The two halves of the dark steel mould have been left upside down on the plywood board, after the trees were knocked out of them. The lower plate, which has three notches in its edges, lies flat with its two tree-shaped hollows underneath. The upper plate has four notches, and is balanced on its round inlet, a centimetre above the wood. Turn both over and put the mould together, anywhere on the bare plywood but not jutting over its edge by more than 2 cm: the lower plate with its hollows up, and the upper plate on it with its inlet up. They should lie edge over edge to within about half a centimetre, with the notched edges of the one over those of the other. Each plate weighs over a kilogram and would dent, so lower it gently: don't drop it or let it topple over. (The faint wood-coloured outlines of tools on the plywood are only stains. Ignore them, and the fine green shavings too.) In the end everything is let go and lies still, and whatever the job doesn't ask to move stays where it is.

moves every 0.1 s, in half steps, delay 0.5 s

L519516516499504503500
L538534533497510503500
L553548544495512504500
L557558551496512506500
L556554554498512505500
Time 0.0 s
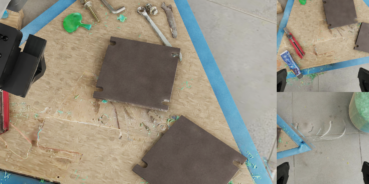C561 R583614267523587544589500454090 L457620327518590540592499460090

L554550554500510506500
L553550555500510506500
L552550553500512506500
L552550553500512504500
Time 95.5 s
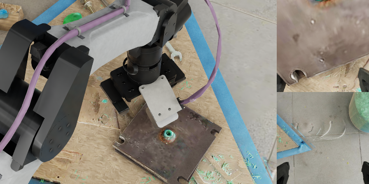C561 R583614267523587544589500454089 L500691348498600493415495447090

L423512420465502537500
L424512422464502535500
L424512422465502537500
L423512420465502537500
L423512420465502537500
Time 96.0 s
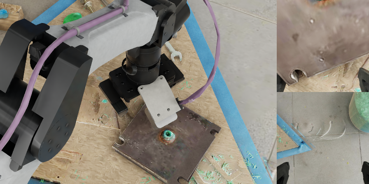C561 R583614267523587544589500454089 L500691347498600493416495447090

L424512422465502537500
L419510421465502537500
L415506421463502537500
L412504418463502539500
L409500416462502540500
L411500416462500540500
L411500416462500540500
L411500416462500540500
L411500416462500540500
L413500415462500540500
L411500416462500540500
L411500416462500540500
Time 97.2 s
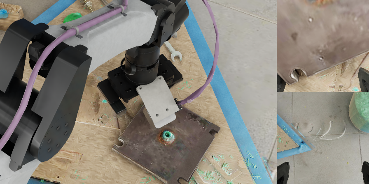C561 R583614267523587544589500454089 L499691347497600492415494447090

L411500416462500540500
L411500416462500540500
L413500415462500540500
L427498431468500533500
L444498446474500527500
L458496462480500520500
L475494477488500513500
L488494492494500507500
L503492507500500500500
L504466511509500497500
L506438515515500490500
L512404493528508494500
L520372473537516497500
L527366453541520502500
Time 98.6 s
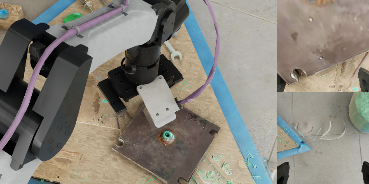C561 R583614267523587544589500454089 L499691347497600491416493447090

L535384440540522504500
L531416439536520506500
L523438442533514509500
L523440447535510508500
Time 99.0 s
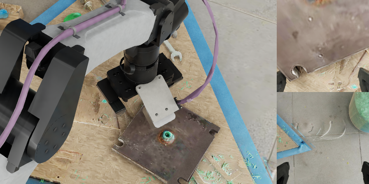C561 R583614267523587544589500454089 L499688346498600495415496447090

L526436450538510505500
L528434445540510504500
L527436445539508502500
L524440450537506503500
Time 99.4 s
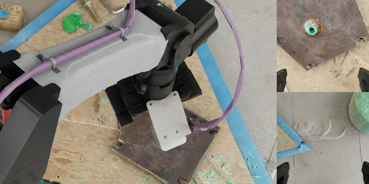C561 R583614267523587544589500454089 L504674334497600509408501460090

L517450470532502499500
L511454479528500500500
L508456482525500499500
L508454482525500499500
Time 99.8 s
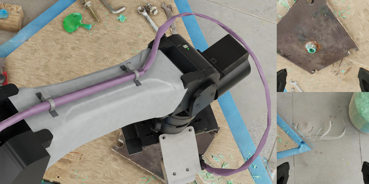C561 R583614267523587544589500454089 L508670322492597521404499471090

L507454478523500500500
L504456482521500499500
L500456487518498497500
L499456492518498497500
